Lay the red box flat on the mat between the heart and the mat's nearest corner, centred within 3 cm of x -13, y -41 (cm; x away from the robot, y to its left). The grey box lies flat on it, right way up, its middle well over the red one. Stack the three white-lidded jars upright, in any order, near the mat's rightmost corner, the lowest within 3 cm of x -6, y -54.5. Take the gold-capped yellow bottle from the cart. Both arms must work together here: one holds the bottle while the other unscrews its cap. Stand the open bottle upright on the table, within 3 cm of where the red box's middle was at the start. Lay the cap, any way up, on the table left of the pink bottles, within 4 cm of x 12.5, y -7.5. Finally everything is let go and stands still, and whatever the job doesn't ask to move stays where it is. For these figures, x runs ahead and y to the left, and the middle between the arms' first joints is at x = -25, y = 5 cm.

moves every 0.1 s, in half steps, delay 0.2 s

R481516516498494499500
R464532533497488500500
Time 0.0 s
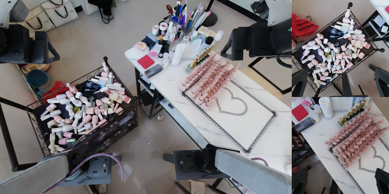C566 R565563312495588548600500509090 L431565306501590544600498502090

R450548546496484499500
R448554558497484497500
R453546558500486494500
R454542560501488496500
R452540562503488497500
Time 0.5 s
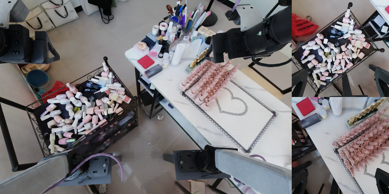C566 R555572318490590542598501521090 L431565306501590544600498502090

R452542562503486497500
R449546559501486498500
R448546561501484498500
R448546558501484498500
R447548560501484498500
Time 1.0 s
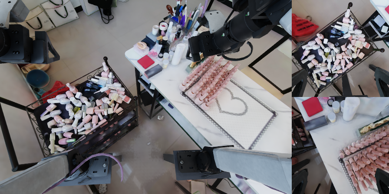C566 R545581328487591538595500531090 L431565306501590544600498502090

R444546560501482498500
R445542558501482498500
R442538561503480497500
R441532566504478498500
R441528566507478498500
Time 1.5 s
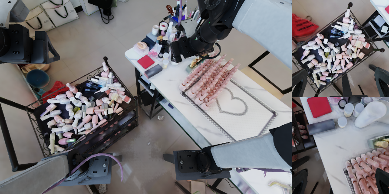C566 R535594337485594532591501541090 L431565306501590544600498502090

R440532564506478500500
R438534563503478500500
R437534562503478500500
R435536560502476501500
R433538553500474503500
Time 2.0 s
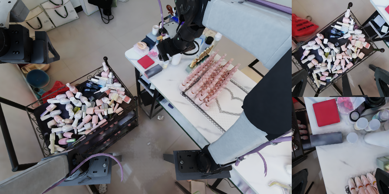C566 R525603348483594529586500551090 L431565306501590544600498502090

R432538552500474503500
R436548548499476504500
R442554543499476504500
R450556537499480504500
R462538526500484503500
